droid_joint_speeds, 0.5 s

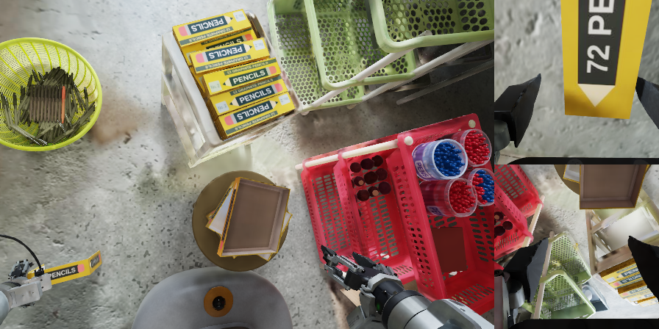R joints -59 -60 71 119 43 22 -73, 330 -144 738, 30 -9 -95, 27 96 -1, 68. L joints 35 -5 48 -85 -8 5 33, 215 556 145, 1 0 -100, -99 -17 -1, 78. Camera 442 191 1253, 11 -29 -95, -3 -96 28

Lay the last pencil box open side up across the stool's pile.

[0.00, 0.00, 0.00, 0.00, 0.00, 0.00, 0.00, 0.26, 0.00, 0.00, 0.00, 0.01, -0.02, -0.01, -0.01, 0.33]
